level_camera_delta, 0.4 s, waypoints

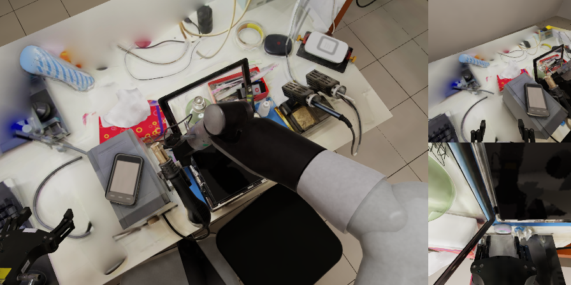R -91 713 138, -52 84 -15, 34 5 -94, 50. L -284 514 -12, 3 71 71, 100 0 -4, 69. Camera 756, 3 97 24, 100 -3 0

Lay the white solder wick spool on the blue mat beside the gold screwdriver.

R485504500501499499501 L500500500500500500501
